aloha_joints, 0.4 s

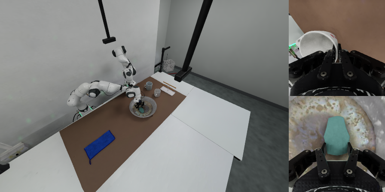R joints 46 50 0 -66 -16 123 71, 577 130 33, 26 -6 -96, -27 -96 -1, 54. L joints -15 -40 -30 -166 -19 118 -79, 219 271 72, -14 12 -98, 84 -51 -19, 8. Camera 1180 -403 1127, -48 49 -72, 71 70 0
[-0.257, -0.694, -0.517, -2.891, -0.324, 2.064, -1.376, 0.09, 0.801, 0.870, -0.003, -1.154, -0.286, 2.150, 1.234, 0.61]

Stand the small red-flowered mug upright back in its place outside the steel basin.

[-0.259, -0.661, -0.532, -2.862, -0.344, 2.069, -1.351, 0.00, 0.799, 0.885, -0.005, -1.155, -0.286, 2.160, 1.237, 0.16]
